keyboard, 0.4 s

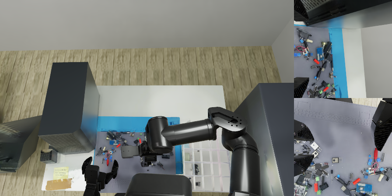R -30 1188 221, -20 98 -2, -10 0 99, 28. L -217 1156 222, 9 57 82, 99 2 -13, 105. Camera 1263, -1 91 42, 100 1 0

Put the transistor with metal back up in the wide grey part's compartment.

R> a37 f15 w14 q1 z2
